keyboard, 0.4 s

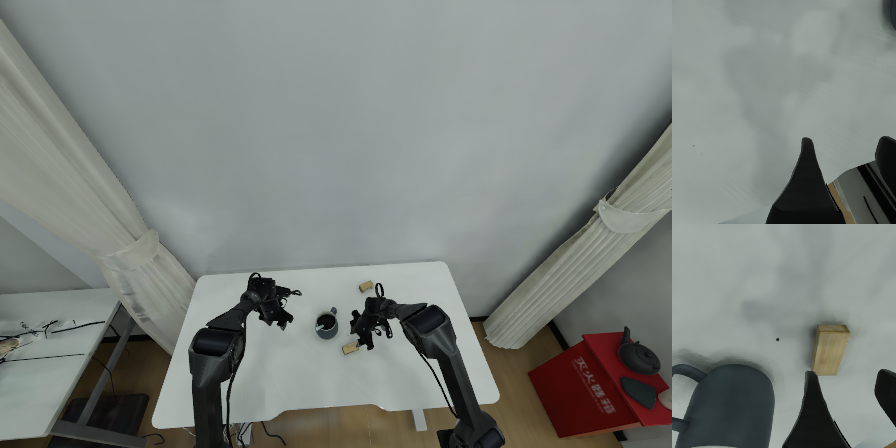R 63 1043 394, -25 96 -9, 36 1 -93, 45. L -223 955 414, 5 99 -10, 94 -8 -34, 49. Camera 1117, -1 73 69, 100 1 0

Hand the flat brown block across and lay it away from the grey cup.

R> d2 f5 L> x1
